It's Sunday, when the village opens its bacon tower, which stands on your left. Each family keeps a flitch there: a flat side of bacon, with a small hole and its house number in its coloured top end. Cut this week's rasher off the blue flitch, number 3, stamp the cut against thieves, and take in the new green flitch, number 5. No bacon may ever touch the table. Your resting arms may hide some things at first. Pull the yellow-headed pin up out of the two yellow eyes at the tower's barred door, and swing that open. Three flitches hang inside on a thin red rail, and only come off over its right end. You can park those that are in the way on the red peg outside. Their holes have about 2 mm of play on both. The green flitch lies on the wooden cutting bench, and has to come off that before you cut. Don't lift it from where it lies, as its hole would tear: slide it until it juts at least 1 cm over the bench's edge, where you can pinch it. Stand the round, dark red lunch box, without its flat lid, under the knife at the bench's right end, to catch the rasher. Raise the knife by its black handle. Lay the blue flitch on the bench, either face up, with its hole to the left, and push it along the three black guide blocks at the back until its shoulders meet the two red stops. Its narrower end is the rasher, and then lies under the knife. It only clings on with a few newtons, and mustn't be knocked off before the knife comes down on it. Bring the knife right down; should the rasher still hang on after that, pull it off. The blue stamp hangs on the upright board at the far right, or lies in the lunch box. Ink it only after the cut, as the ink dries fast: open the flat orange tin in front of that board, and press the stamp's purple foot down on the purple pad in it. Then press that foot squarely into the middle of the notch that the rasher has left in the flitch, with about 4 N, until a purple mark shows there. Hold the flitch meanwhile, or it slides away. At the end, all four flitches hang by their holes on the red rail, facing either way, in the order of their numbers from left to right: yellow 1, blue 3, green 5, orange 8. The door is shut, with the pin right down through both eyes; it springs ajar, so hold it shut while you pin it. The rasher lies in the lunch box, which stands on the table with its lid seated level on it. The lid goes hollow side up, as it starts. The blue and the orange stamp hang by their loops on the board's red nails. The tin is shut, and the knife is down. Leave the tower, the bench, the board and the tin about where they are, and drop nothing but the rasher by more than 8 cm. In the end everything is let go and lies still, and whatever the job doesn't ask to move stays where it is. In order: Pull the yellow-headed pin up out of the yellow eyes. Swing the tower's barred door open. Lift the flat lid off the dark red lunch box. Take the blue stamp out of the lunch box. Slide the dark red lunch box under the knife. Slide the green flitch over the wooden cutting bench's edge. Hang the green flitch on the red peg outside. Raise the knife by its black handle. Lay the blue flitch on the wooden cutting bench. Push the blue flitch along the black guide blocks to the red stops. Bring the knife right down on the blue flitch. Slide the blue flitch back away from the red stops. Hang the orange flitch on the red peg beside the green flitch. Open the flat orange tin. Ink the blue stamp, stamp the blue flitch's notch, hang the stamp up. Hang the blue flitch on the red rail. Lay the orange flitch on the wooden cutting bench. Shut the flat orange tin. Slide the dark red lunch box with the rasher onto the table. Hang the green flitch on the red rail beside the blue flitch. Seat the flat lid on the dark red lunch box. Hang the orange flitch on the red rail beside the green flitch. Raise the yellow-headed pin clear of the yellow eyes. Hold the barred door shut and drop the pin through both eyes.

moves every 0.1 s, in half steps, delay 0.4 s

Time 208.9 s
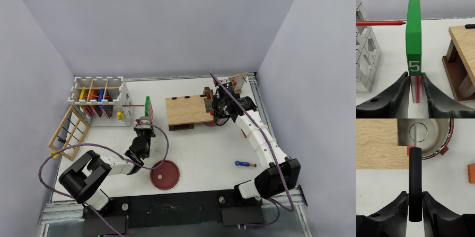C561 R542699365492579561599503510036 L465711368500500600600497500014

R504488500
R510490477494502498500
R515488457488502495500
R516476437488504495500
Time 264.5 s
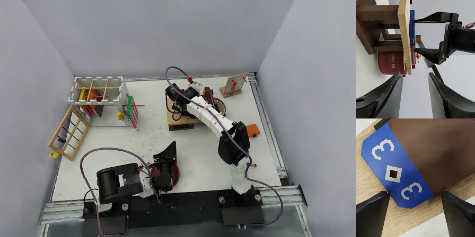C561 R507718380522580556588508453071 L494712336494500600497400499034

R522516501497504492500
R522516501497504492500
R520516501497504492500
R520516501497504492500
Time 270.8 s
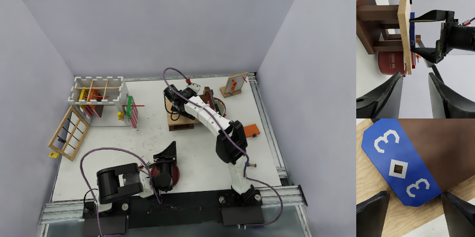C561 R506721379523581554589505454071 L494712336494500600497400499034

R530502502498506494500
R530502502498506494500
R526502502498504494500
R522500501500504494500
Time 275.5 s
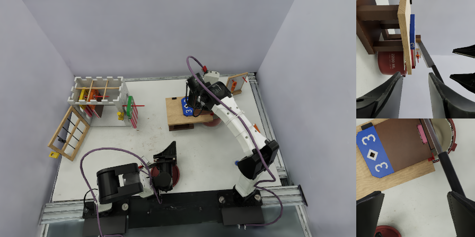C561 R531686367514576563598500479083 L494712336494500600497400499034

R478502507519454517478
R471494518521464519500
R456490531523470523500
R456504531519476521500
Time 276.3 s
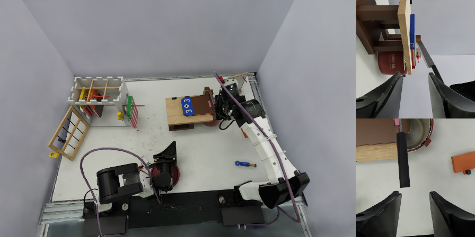C561 R548693357502577563600495503038 L494712336494500600497400499034

R446482527515482521500
R446488525513484521500
R448488527513484521500
R448488527513484521500
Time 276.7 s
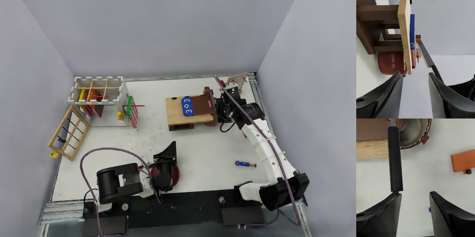C561 R550696357502578562600495504038 L494712336494500600497400499034

R448484529513484521500
R446480529515484521500
R444476530515484521500
R444476530515484519500
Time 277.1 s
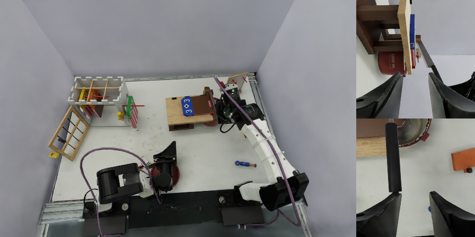C561 R551698356502579561600494504038 L494712336494500600497400499034

R444476530515484519500
R444476530515484521500
R446476531515486519500
R452476529515488519500
R458476529515490517500
R464476530515492515500
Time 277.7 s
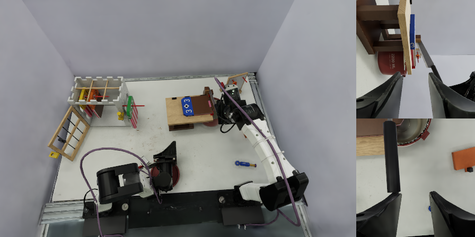C561 R550699356502580560600495504038 L494712336494500600497400499034

R472478528515496511500
R480478529515500509500
R497490510506502502500
R510504493496504498500
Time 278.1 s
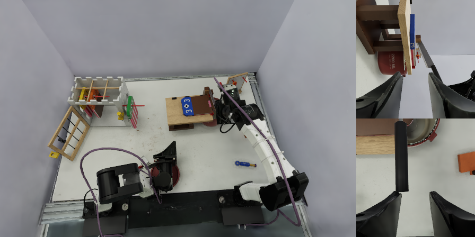C561 R547699356495580560600499509038 L494712336494500600497400499034

R515512485490504495500
R515512483490504495500
R515512483490504495500
R513512485492502495500
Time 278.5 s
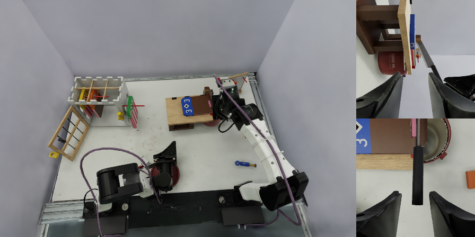C561 R542694362489572568599505512038 L494712336494500600497400499034

R511508489494502496500
R508504495
R506502498
R504500500
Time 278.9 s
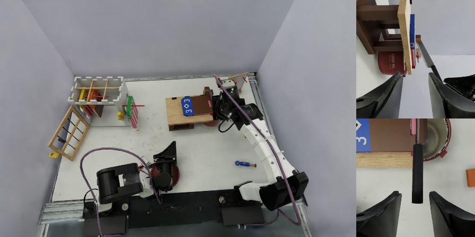C561 R543695361489574566599504511038 L494712336494500600497400499034

R504498502
hold
hold
hold
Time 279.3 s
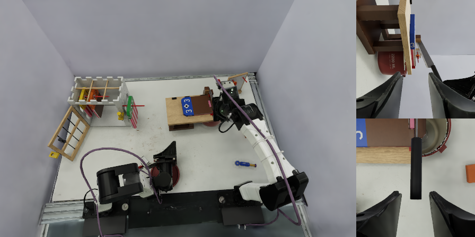C561 R543696359490576565599503511038 L494712336494500600497400499034

R497500512504500500500
R494502524508498503500
R492514532508498503500
R492526538508498501500
R494540528500498498500
R499550516494498498500
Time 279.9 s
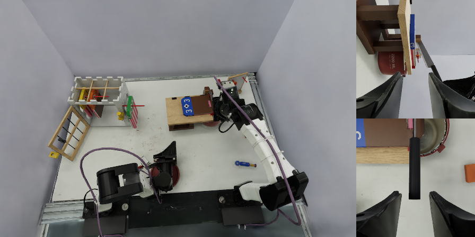C561 R544696360491575565599503510038 L494712336494500600497400499034

R501540508494498498462
R502528504498498498462
R498518504500496498476
R500516504500498498485
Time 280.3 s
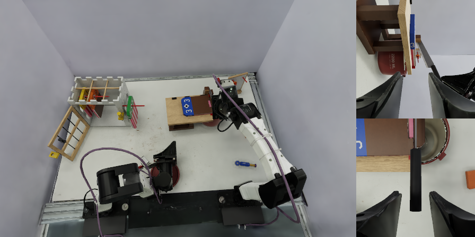C561 R543698364491574566599503510038 L494712336494500600497400499034

R500516504500498498484
R500516504500498498484
R497520512506498500490
R493522522512498503490
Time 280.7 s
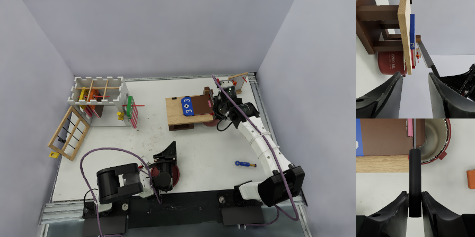C561 R543700364491575565600503509016 L494712336494500600497400499034

R493540520514498503490
R493548518516500503490
R493554518516500503490
R491556517516500503490
R493550518514500503490
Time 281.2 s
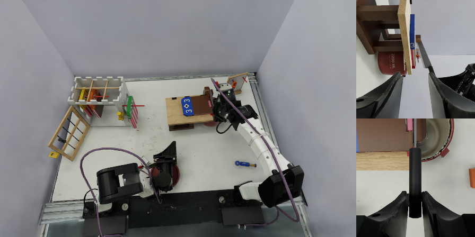C561 R543706362491576564599503510016 L494712336494500600497400499034

R493546518512500503490
R493538520510500503490
R493534520510500503490
R495536512504500500490
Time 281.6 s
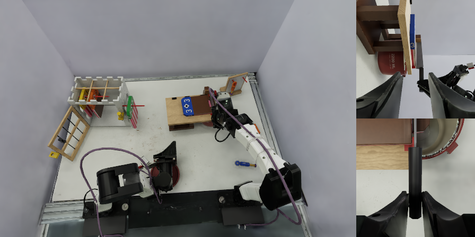C561 R544719361491576564599503510016 L494712336494500600497400499034

R498538502498500498490
R498524500
R498524500
R500522494494500498490
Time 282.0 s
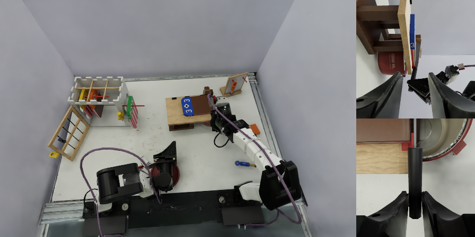C561 R543726362491574566599503510016 L494712336494500600497400499034

R501520490492500497490
R500514494494500498490
R498506498496500498490
R498506498496500498520
R498506496496500498520
R498506498496500498519
R498502496
R496500496
